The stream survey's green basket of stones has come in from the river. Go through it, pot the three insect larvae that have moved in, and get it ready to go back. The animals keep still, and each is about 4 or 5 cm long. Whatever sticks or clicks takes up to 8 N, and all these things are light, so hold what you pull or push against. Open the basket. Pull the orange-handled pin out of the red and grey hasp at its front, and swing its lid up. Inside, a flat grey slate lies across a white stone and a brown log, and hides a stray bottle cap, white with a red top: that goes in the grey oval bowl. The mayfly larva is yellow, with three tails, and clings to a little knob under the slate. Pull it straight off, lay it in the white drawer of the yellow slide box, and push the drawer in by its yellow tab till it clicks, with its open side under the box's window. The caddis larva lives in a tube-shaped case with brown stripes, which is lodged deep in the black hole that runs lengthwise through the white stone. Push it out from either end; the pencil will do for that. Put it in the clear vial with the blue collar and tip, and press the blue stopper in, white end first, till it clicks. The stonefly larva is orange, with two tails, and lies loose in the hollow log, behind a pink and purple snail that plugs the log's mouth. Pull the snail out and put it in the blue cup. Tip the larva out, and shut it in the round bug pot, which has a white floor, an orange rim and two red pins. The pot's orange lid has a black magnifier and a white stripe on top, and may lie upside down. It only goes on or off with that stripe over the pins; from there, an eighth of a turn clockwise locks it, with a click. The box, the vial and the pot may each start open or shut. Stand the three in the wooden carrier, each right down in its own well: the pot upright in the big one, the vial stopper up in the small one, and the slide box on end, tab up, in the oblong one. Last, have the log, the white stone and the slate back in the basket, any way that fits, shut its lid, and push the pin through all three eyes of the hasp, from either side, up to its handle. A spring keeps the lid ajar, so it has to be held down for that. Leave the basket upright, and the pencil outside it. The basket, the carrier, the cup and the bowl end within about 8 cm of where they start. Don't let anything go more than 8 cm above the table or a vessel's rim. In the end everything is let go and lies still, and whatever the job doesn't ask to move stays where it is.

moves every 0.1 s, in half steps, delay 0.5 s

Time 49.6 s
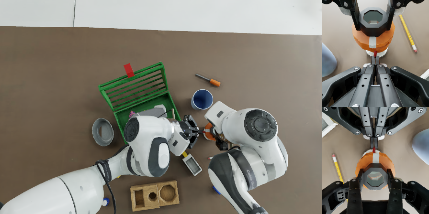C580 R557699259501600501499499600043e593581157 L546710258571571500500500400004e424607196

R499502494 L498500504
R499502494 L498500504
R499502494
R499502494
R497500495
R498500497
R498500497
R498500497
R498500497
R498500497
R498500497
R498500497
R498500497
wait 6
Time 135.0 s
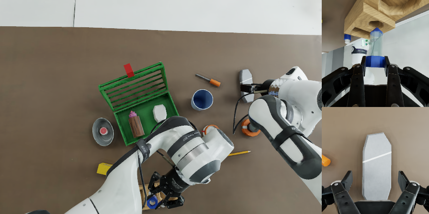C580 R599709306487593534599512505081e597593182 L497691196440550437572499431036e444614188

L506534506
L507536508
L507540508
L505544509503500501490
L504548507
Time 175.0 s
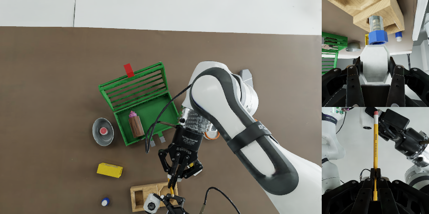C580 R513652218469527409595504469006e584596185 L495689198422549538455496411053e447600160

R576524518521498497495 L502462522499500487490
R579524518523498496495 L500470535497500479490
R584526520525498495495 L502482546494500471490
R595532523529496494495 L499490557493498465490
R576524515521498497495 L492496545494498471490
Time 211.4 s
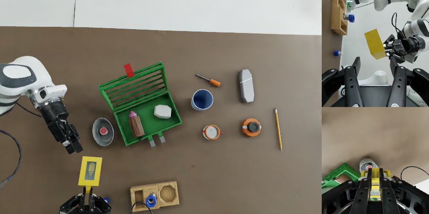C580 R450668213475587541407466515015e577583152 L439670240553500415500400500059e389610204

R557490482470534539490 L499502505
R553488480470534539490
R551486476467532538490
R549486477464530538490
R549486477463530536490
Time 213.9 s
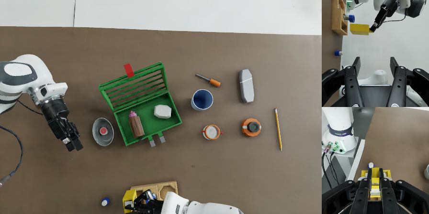C580 R479676197419558493487494599015e604579134 L438670242552499415499400501059e389612206

R510508501492506510490
R510506501492506510490
R509506499492506510490
R509506499492504510490
R507502500492504510490
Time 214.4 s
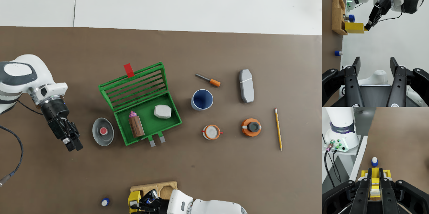C580 R482682195418557491488497599015e603579135 L438670242552499415499400501059e389612206

R504496502493506509490
R502492503493506509490
R502492503493506509490
R502492503493506509490
R502492503493506509490
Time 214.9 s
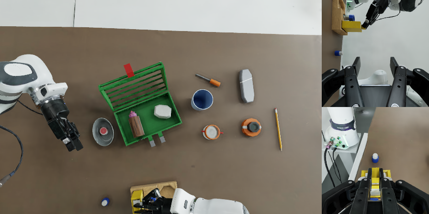C580 R484685195418556491487498599015e602578135 L438670242552499415499400501059e389612206

R501492502493506509490
R502492503493506509490
R501494502494504506490
R500492500494504506490
R500492500494504506490
R500492500494504506490
R500492500494504506490
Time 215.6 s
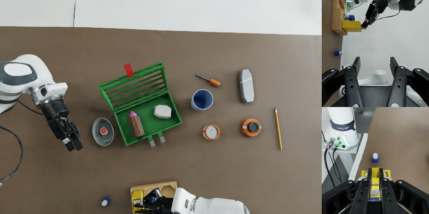C580 R484685195417556491488498599015e602578136 L438670242552499415499400501059e389612206

R500492500494504506490
R500492500494504506490
R500494500496502505490
R500494500
R499496498
R499496498
R499496498
R499506498
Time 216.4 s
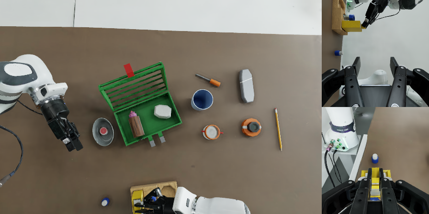C580 R485685195417554491489499599015e603578136 L438670242552499415500400501059e389612206

R500516500
R500526500
R500534500501500497490
R498534501
R497526502
R495524503
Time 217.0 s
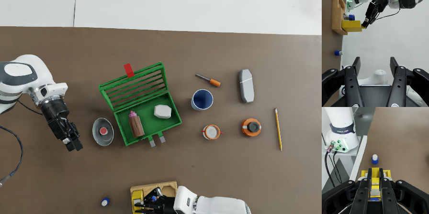C580 R485685195416553491490500599015e602578136 L438670242552499415500400501059e389612206

R495522503
R495524503
R493526504
R493524504
R493518504
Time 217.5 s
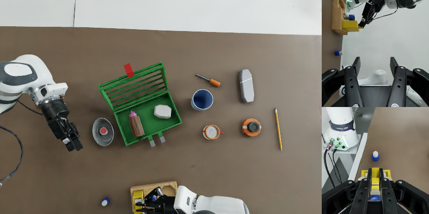C580 R485689195416553491490500599015e600578138 L438670242552499415500400501059e389612206

R494510506
R494506506
R494504506
R494504506
R494504506
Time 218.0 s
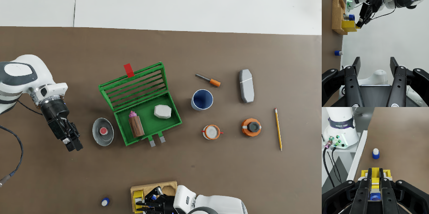C580 R485692195416553491490500599015e598579139 L438670242552499415500400501059e389612206

R494504506
R494504506
R494502506
R493502504
R497500502
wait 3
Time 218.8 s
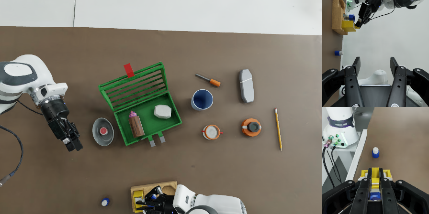C580 R485693195416554491490500599015e597579140 L438670242552499415500400501059e389612206

R498500501501502497520
R498500501501502497520
R498500501501502497520
R500502500501502497510
R502504499
R503506498
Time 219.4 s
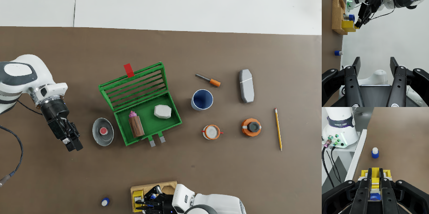C580 R485693195416554491490500599015e597579140 L438670242552499415500400501059e389612206

R503506498
R504504500
R503504498
R503504498
R503504498
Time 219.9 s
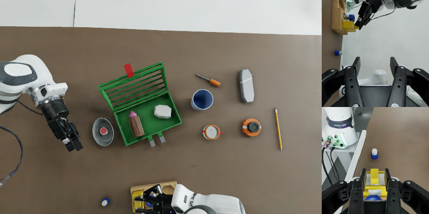C580 R484693196416554492490500599035e597579140 L438670242552499415500400501059e389612206

R527488502
R552472509498504497500
R552462529490512487507
R547454544482522478507
R530456554478530471508
R512462563476536468500
R500476570476538468509
R493490574476540468508
R491504578476542468508
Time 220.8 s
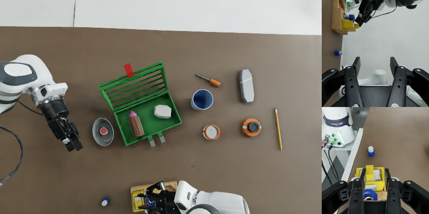C580 R487692200418557493493502600038e598579139 L438670242552499415500400501059e389612206

R488516582478542467500
R486522585478544467508
R484524586481544467508
R483524589483546471507
R483522589485548471500
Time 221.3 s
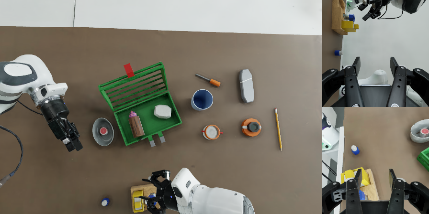C580 R489685212429571502517515597051e599579138 L438670242552499415500400501059e389612206

R482522587488550472508
R482522587488550472508
R481522586492550475508
R482526583492550475500
R485530581492550475500
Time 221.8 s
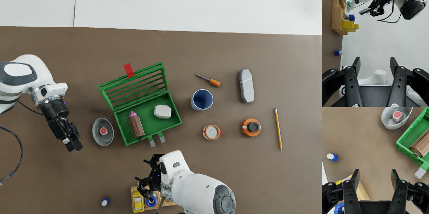C580 R488688227447584509547521586059e590580145 L438670242552499415500400501059e389612206

R487532580495550475500
R490532576497546476500
R490532569498542478500
R488532561501540478500
R488532554504536479500
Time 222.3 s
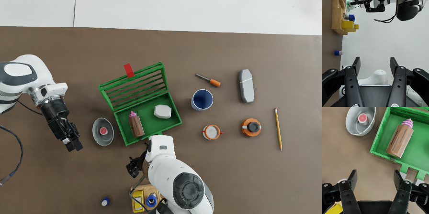C580 R485691242465592517574516565067e582583155 L438670242552499415500400501059e389612206

R490524541504528484500
R492524530504518488500
R497522525506512490500
R502522520506508490500
R503520517506506490500
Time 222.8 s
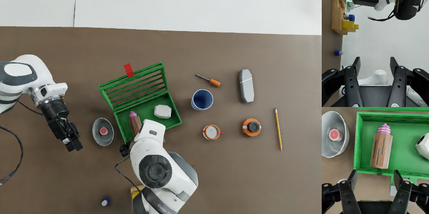C580 R484697254482596521590508542067e574588165 L438670242552499415500400501059e389612206

R501516513506506490500
R500514512507506491500
R500514512507506491500
R502514511507504491500
R502510511507504491500
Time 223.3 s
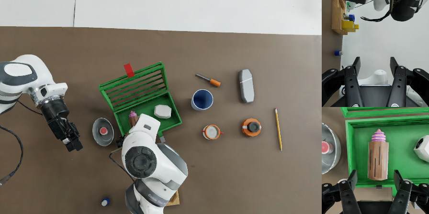C580 R482703259487597522594505533067e569592169 L438670242552499415500400501059e389612206

R502504508505504492500
R502500508506502494500
R503498505506502494500
R503496505506502494500
R502498503506502494500
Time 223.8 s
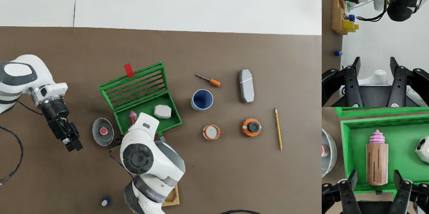C580 R482706260489597522595504531067e567594171 L438670242552499415500400501059e389612206

R502498503506502494500
R502498503506502494500
R502498503506502494500
R502498503506502494500
R502498503506502494500
R501498502504502495500
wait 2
R505500501
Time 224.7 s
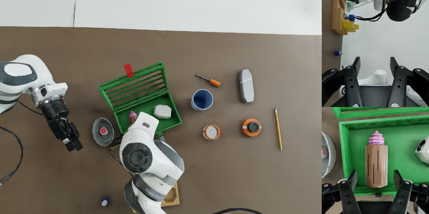C580 R482707261490597523595503530067e566595172 L438670242552499415500400501059e389612206

R505500501
hold
hold
hold
R501514502
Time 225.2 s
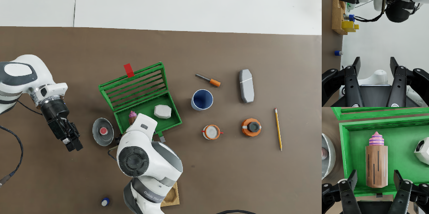C580 R482706261492596525595501530067e565595171 L438670242552499415500400501059e389612206

R500526504500498500500
R500534507
R497528507
R494524510
R493518511
R493518511
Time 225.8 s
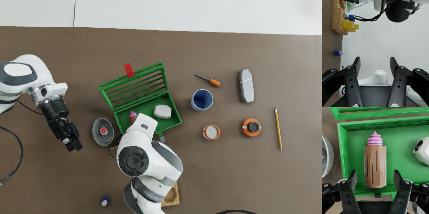C580 R483707261493597525596500530067e565595171 L438670242552499415500400501059e389612206

R493518511
R493520511
R493518511
R493514511
R494508510
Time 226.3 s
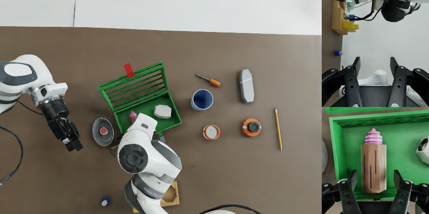C580 R483712262494597524595499530067e564597173 L438670242552499415500400501059e389612206

R493502509
R495500508
R495498508
R495500508
R496500505
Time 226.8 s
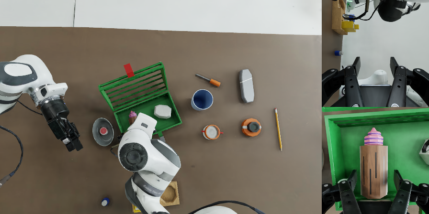C580 R483715262494597524595499530067e562598174 L438670242552499415500400501059e389612206

R496500505
R496500505
R496500505
R496500505
R498502504
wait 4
R503500501
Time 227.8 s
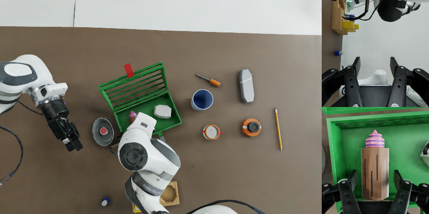C580 R482715263493597525595499530067e562598174 L438670242552499415500400501059e389612206

hold
hold
hold
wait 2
R503500498500498500460
R501500497499498498460
